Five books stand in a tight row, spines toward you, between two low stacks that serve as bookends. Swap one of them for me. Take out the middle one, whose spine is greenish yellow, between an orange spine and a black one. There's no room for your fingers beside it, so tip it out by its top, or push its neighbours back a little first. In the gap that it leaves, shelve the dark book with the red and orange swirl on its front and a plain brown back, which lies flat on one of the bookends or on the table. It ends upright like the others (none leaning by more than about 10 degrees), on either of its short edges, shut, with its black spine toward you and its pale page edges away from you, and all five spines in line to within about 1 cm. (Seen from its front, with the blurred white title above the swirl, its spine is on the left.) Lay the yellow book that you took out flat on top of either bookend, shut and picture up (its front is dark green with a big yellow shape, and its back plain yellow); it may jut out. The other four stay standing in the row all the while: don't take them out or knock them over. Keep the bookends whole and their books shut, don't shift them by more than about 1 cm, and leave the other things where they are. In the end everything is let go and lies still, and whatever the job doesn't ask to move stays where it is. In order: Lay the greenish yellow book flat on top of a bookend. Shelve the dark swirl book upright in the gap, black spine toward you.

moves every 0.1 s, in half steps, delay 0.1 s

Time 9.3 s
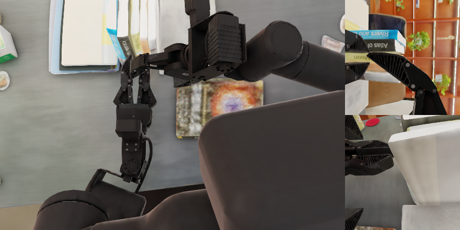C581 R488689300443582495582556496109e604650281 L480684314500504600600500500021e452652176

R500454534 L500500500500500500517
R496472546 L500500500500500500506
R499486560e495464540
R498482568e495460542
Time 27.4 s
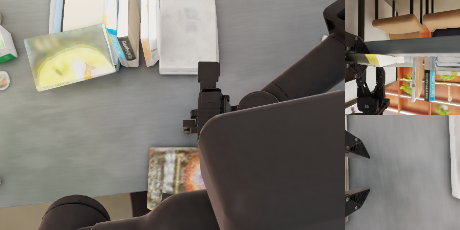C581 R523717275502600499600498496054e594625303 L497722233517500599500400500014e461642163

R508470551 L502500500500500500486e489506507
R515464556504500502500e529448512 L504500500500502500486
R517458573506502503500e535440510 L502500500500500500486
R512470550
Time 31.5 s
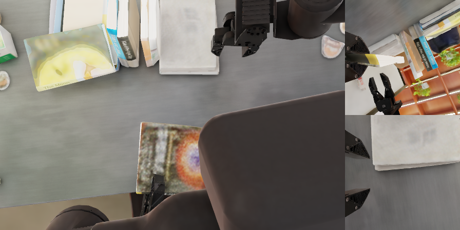C581 R538690318501600504600500496054e616600302 L491693247517508598544410500014e448622155

L474476527504498535490
L470474531504498535490
L468472532501500536490
L467466538501500536490
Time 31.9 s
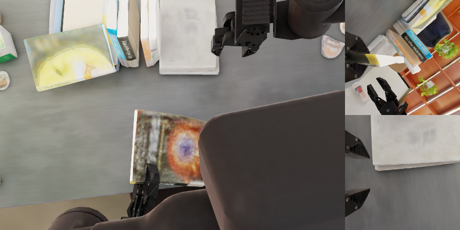C581 R538690318501600504600500496054e616600302 L487688253515510598566425497014e448620154

L467464542501500536490
L470464545502500534490
L476466547502500534490
L482470548500498536490e522482489
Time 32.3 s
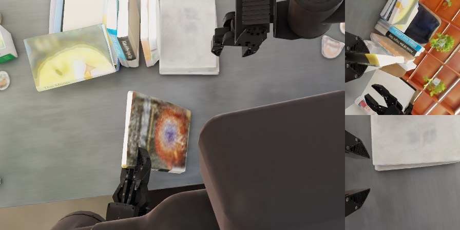C581 R538690318501600504600500496054e616600302 L482681261514513598583444495014e447615153

L484470548501496536490e530486486
L485472542500494536490
L487474541500494534490
L486476534500494534490
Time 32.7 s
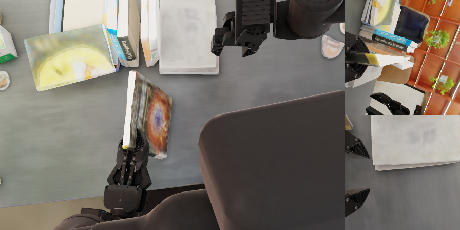C581 R538690318501600504600500496054e616600302 L481675271510516598595469496014e452613151

L484476532498494534490
L487486527497494526490
L491492521500496516490
L494498515501496510490
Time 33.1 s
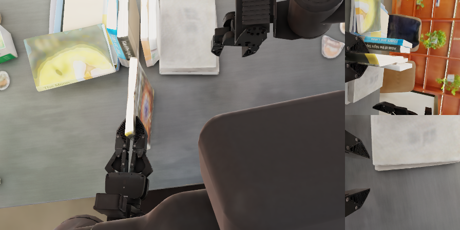C581 R538690318501600504600500496054e616600302 L480673276504519598599490498014e456612150

L494496515501496508490e487512506
L496496516499496508490e483512508
L500494514501498506490
L498494514501496506490
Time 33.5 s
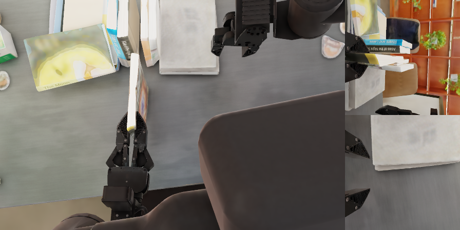C581 R538690318501600504600500496054e616600302 L480673279502520598600497499014e455614150

L495498511499496506490
L495496507e492506503
L496494503e487504504
L498496504
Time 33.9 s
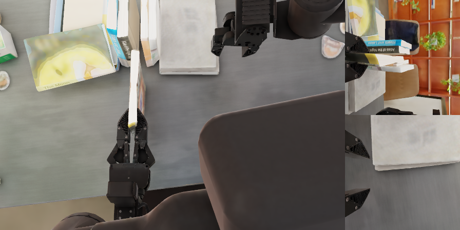C581 R538690318501600504600500496054e616600302 L480673280500521598600500500014e455615151

L496496503
L494496501
L496498501
hold
